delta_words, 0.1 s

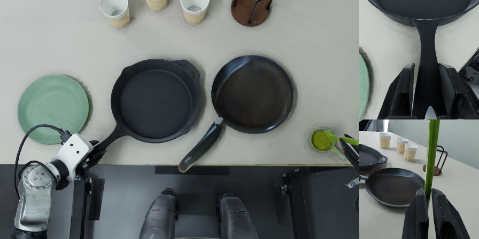R 309 703 100, -55 8 83, 80 -22 56, 6. L -210 800 100, 52 70 50, 69 0 -73, 25. Camera 865, -3 98 20, 100 3 0

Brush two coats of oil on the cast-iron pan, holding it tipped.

R right 5 up 1 near 2 tipnear 1 close 6 L right 0 tipaway 0 close 25
